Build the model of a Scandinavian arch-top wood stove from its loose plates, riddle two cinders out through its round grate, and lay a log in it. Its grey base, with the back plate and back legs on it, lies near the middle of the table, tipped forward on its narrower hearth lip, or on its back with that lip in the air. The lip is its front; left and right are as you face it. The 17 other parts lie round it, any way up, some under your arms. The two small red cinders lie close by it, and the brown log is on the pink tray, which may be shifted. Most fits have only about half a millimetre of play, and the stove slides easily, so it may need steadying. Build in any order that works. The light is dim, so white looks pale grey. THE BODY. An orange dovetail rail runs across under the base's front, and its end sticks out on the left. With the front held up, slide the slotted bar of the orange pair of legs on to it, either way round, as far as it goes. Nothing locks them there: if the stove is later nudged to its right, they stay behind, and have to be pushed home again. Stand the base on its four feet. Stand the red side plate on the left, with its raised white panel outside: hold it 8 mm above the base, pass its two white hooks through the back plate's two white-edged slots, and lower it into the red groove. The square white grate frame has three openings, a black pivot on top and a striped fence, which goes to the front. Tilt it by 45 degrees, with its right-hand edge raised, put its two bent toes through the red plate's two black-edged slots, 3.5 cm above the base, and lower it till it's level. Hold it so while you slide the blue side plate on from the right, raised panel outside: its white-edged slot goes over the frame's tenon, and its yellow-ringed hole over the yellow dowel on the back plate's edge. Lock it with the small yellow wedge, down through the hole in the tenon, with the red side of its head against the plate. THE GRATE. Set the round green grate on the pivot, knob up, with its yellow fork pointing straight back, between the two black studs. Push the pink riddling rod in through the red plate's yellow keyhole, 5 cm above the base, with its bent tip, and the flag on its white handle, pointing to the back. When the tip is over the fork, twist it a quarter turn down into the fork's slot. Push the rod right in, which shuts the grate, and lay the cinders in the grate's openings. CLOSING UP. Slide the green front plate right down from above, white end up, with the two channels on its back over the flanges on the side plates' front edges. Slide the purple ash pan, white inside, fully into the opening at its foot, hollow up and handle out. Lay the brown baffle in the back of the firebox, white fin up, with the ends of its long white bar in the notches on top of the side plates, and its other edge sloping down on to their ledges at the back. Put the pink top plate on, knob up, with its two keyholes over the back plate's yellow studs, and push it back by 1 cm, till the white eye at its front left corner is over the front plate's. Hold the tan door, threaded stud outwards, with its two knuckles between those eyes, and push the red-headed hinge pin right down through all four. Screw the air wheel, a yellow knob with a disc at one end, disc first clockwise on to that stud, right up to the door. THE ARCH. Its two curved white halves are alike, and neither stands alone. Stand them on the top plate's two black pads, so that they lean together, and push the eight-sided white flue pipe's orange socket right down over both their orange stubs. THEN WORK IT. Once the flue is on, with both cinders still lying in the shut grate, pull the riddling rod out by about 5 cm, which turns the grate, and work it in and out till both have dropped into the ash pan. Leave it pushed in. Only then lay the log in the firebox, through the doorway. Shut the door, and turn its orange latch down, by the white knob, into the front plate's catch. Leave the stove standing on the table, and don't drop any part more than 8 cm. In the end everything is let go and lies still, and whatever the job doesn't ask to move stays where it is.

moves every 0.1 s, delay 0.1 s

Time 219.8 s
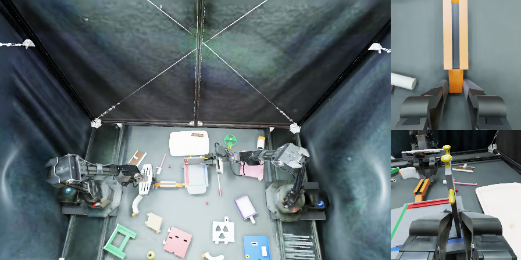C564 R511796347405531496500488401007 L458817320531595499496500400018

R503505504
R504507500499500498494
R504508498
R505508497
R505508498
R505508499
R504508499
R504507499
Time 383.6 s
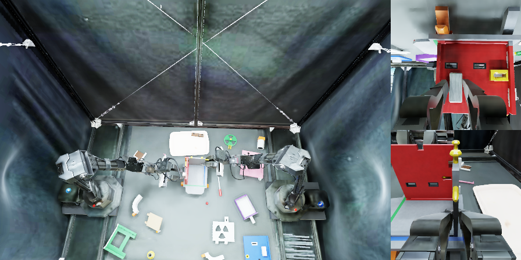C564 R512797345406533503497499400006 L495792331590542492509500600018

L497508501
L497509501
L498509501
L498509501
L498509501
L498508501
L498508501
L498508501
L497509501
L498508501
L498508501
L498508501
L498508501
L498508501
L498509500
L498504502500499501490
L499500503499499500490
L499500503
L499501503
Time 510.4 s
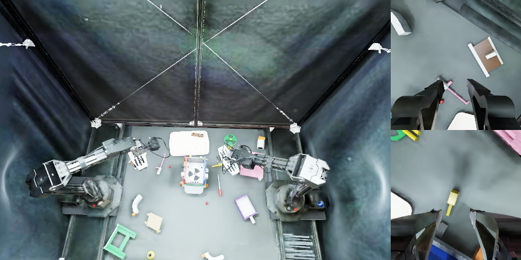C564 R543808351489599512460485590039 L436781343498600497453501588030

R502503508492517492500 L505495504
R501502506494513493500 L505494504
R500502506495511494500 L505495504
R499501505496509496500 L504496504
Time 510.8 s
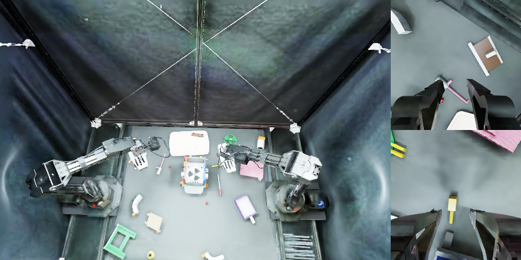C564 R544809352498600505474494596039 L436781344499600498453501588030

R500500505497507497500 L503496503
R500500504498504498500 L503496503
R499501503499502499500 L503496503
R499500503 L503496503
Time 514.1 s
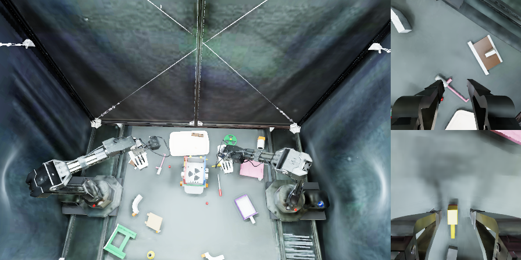C564 R545818353501600502481498598039 L437780344499600498453501588030

R499501503 L502498501
R499501503 L501499501
R498500503
R499500503
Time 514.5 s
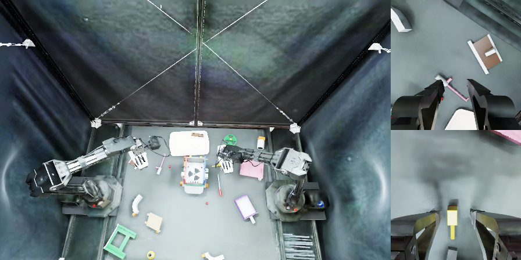C564 R545818353501600502481499598039 L437780344499600498453501588030

R499500503
R499500503
R499500503
R499500503
R499500503
R499500503
R499500503
R499500503
R499501502
R499500502
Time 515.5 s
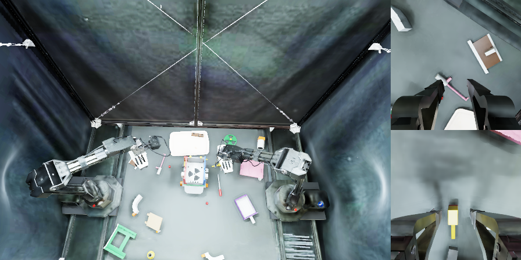C564 R544818353502600501481499598039 L437780344500600498453501588030

R499500502
R499500502
R499500502
R499500502
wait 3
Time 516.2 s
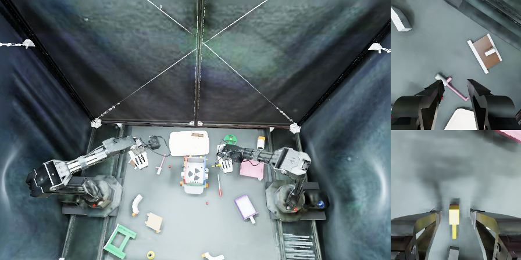C564 R544818353502600501481499598039 L437780344500600498453501588030

R500501500501500500460
R501500500501500500460
R500500500500500500475
R500500498500500500488
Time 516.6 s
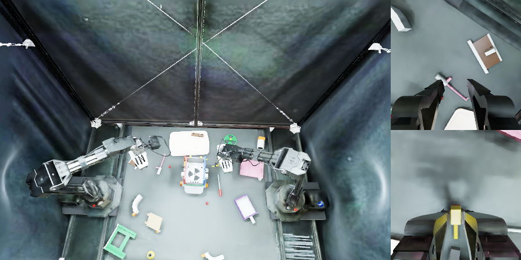C564 R544818354502600502481499598013 L437780344500600498453501588030

R501500498500500500488
R500500499500500500488
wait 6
R500493499
R500486499
R499480499502496502490
R495477500504493505490
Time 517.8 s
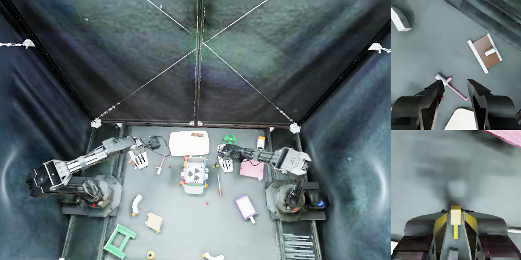C564 R545816353503600501481500598013 L437780344500600498453501588030

R494480499507486508490
R494485496510480509490
R493488495512478510490
R493489494512477510490
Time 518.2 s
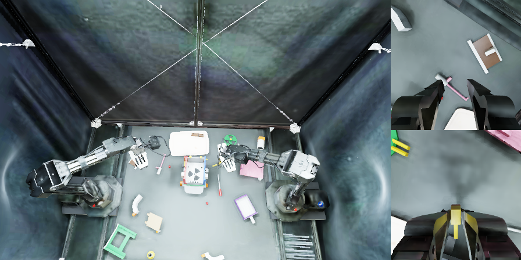C564 R543810354492599511463487592013 L437780344500600498453501588030

R494489494512477509490
R494490494513477509490
R493490493513476509490
R493490494514476508490
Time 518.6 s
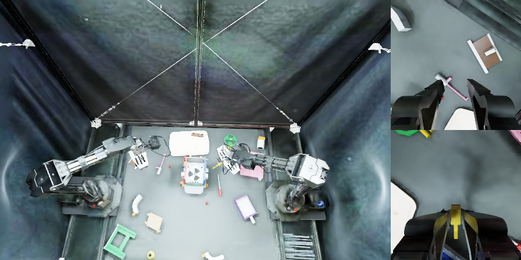C564 R540807353478595521442470576013 L437780344500600498453501588030

R493490494514477508490
R493490493514477508490
R493490493514477508490
R493490493515477507490
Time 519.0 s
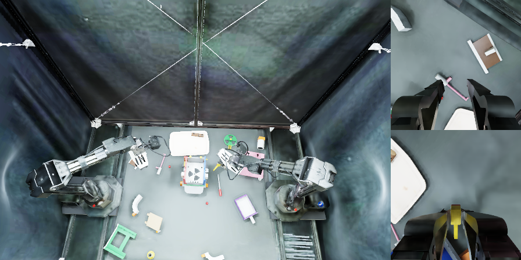C564 R538804352463588528428453552013 L437780344500600498453501588030

R492490493516478507490
R493490492516478507490
R493490492516477507490
R493490493517478507490
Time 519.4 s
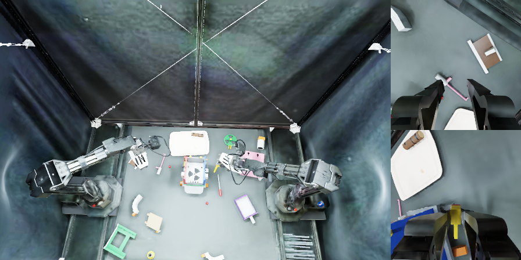C564 R535800350448579533423440522013 L437780344500600498453501588030

R493490494517479507490
R493490494518479507490
R494490495518480506490
R495490496518482507490
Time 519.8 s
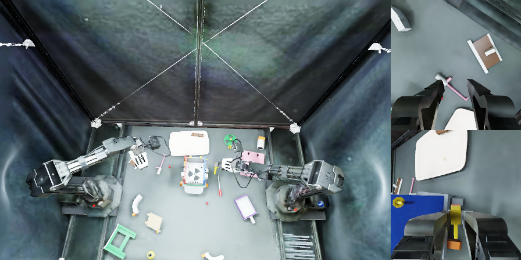C564 R532797347436569532425434492013 L437780344500600498453501588030

R495489496518483507490
R495489495519483507490
R495488496519483507490
R495489495520483507490
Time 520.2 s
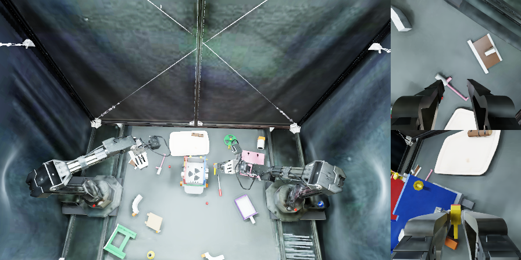C564 R529792344422555530437435458013 L437780344500600498453501588030

R495490495520484507490
R495492494520484507490
R495492494520485507490
R496493495520485508490
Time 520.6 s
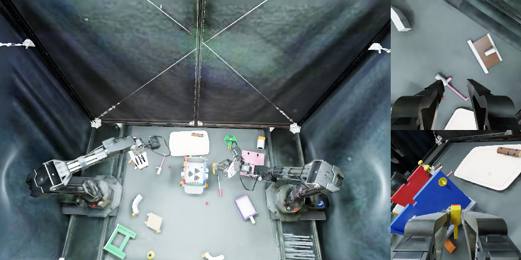C564 R527788342412541526454445430013 L437780344500600498453501588030

R496493494520486508490
R496492495520487508490
R495492493520487509490
R495492494520488510490
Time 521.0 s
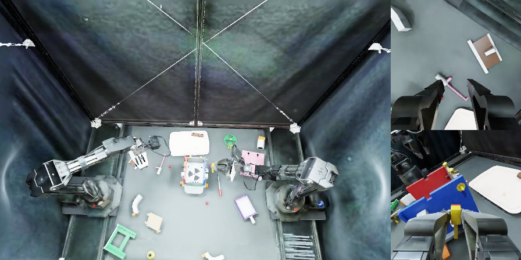C564 R526785339406528519470460413013 L437780344500600498453501588030

R496491494521489511490
R497491493520490511490
R497492495517492510490
R497493496514493509490
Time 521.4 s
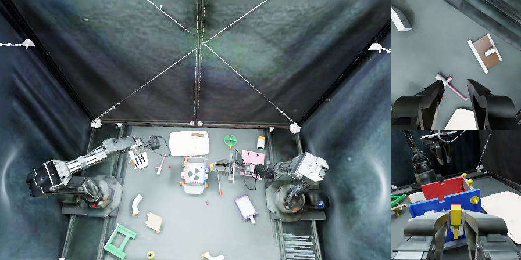C564 R524781336401512511487482402013 L437780344500600498453501588030

R498494497511495508490
R498494499510496508490
R498496500507498506490
R498496500505498505490
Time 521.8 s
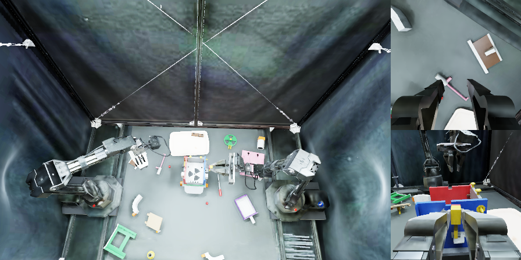C564 R523780334400501504496496400013 L437780344500600498453501588030

R499498501503499503490
R500499502
hold
hold
